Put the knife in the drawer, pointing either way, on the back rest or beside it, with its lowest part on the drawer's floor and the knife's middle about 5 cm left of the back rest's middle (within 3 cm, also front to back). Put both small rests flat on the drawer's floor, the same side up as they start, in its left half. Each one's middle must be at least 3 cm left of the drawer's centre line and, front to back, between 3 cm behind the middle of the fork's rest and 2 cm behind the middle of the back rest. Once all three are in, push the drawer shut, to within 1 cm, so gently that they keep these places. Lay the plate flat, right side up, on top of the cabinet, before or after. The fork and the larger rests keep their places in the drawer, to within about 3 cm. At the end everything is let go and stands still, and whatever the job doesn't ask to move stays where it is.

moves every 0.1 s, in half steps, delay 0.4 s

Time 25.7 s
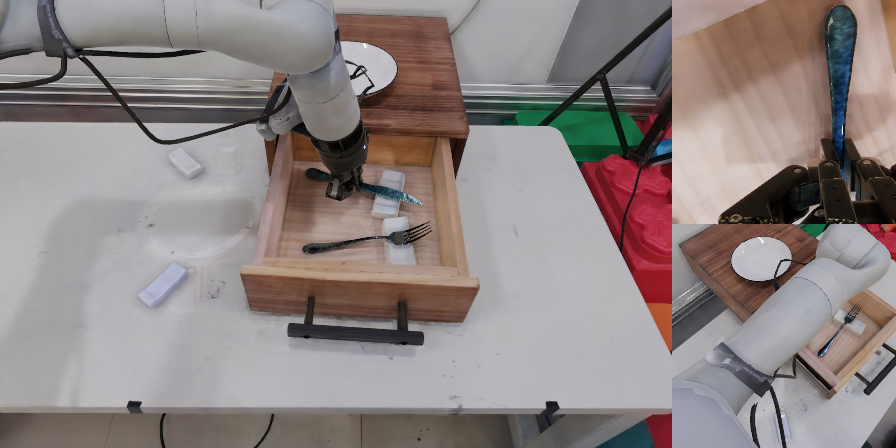C551 R505646391520593532536463586011e408546353

hold
hold
hold
R494476492
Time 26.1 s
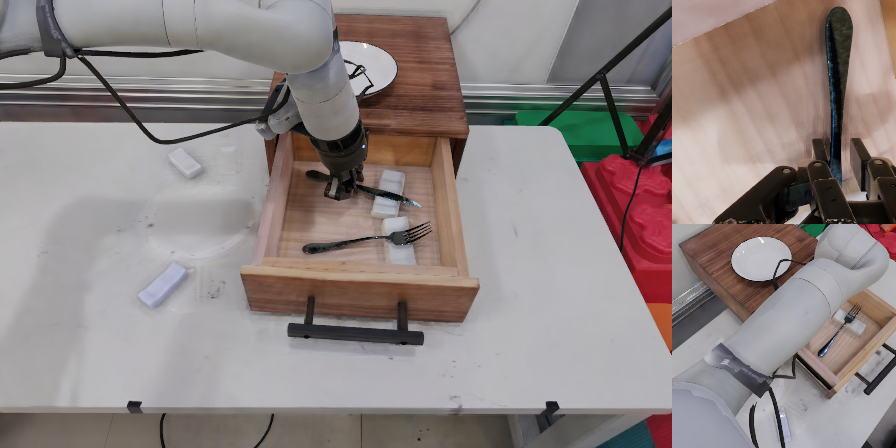C551 R505646392520593532536463586024e407546353

R487450485
R466420487500502500500
R447404492499504501500
R434414504496506502505
R433428514493506502505
R433450519493504502506
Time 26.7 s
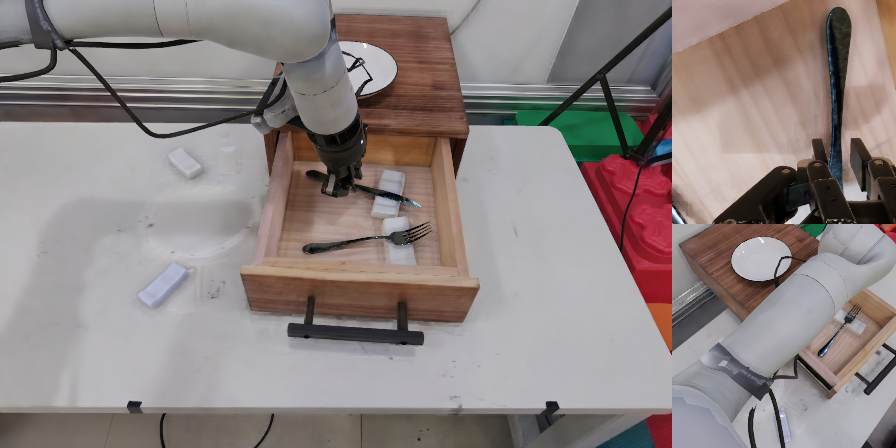C551 R502639389519593531538464585024e404543351

R438458519494504503500
R440468518494506503505
R440470520494506503500
R437476523493506504505
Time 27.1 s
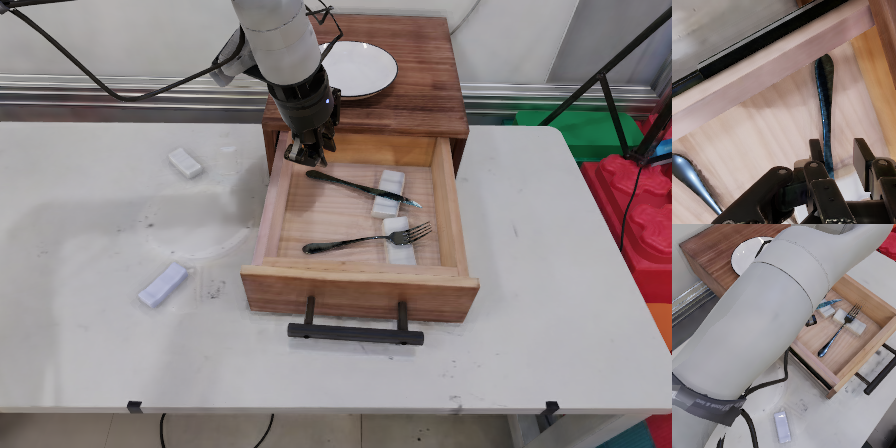C551 R488624390519595526543468584029e394539348

R437480523493506504500
R434490523493506504505
R433496525493506504500
R433504525493506504505
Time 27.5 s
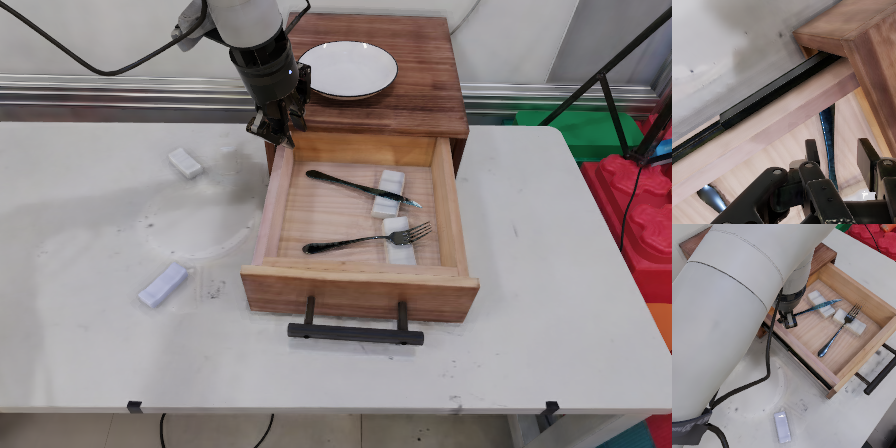C551 R476619394517596521550473583035e387539347

R434510523493506504500
R436516522493506504505
R437520523493506504500
R437526523495506506500
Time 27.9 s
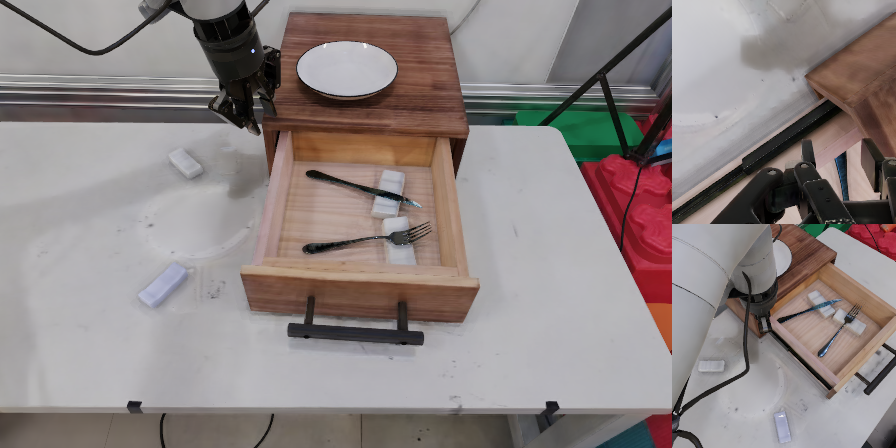C551 R463617399514598516555479580040e382541347

R437530523495506506500
R440534523493506504505
R441536522493504504505
R441538522495504506505
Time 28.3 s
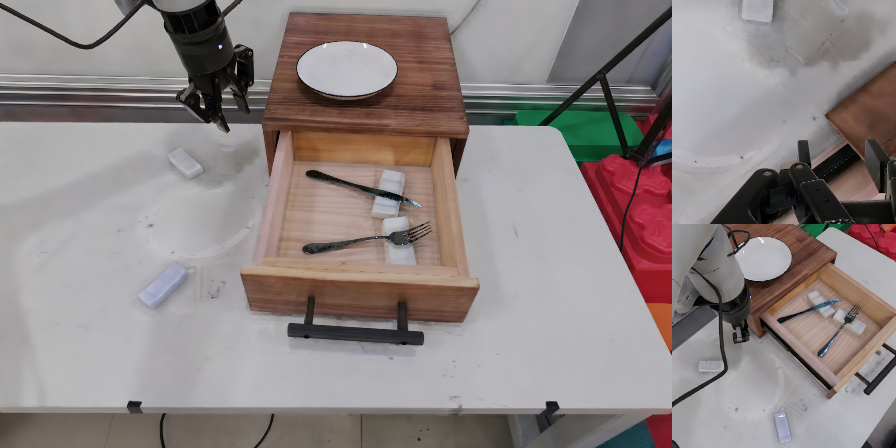C551 R451621403511599512561484578045e378545348

R443538520495506506500
R444540522495506506500
R445542520495506506500
R466528512
